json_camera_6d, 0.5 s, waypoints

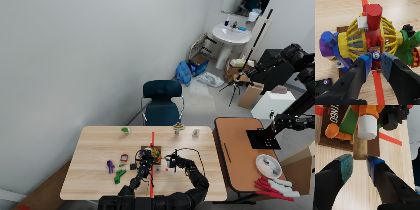R 69 402 1182, -74 -4 67, 2 -100 -3, 15. L -57 363 1117, 13 -18 98, 99 13 -11, 11. Camera 1273, -1 -62 -78
{"right": {"position": [0.069, 0.402, 1.182], "rotation": [-0.668, 0.006, -0.744, 0.024, -0.999, -0.029], "gripper": 0.015}, "left": {"position": [-0.057, 0.363, 1.117], "rotation": [0.104, -0.976, -0.191, 0.986, 0.126, -0.110], "gripper": 0.011}}

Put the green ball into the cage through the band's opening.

{"right": {"position": [0.069, 0.402, 1.181], "rotation": [-0.667, 0.006, -0.745, 0.023, -0.999, -0.029], "gripper": 0.000}, "left": {"position": [-0.057, 0.363, 1.116], "rotation": [0.100, -0.975, -0.198, 0.986, 0.124, -0.112], "gripper": 0.026}}
